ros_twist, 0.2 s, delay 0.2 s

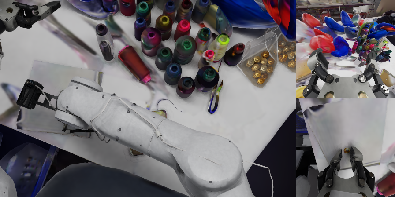R 271 264 18, 0 37 -93, 100 0 0, 24. L 462 336 321, 93 -28 -25, -28 -96 3, 120. Camera 199 -6 1025, 16 6 -98, 34 -94 0

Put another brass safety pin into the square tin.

right_twist: {linear: {x: -0.007, y: -0.034, z: 0.034}, angular: {x: -0.05, y: 0.00, z: 0.05}}
right_gripper: {position: 0.022}
left_twist: {linear: {x: 0.000, y: 0.000, z: 0.000}, angular: {x: 0.00, y: 0.00, z: 0.00}}
left_gripper: {position: 0.120}
